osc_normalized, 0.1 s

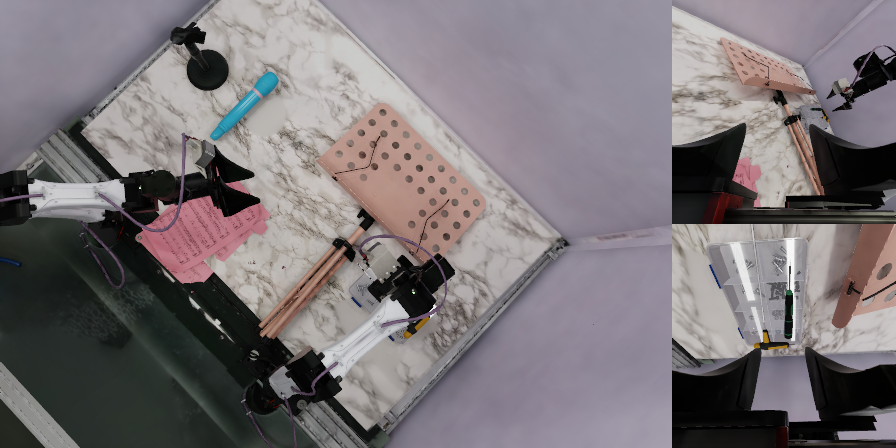R 384 -369 136, 1 10 -100, 100 -3 1, 60. L 308 65 201, 85 -51 -10, -34 -69 64, 87. Camera 326 -212 1408, 5 6 -100, 71 -71 -1

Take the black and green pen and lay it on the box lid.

[0.003, 0.001, 0.001, 0.000, 0.000, 0.000, -0.37, 0.000, 0.000, 0.000, 0.000, 0.000, 0.000, -1.00]
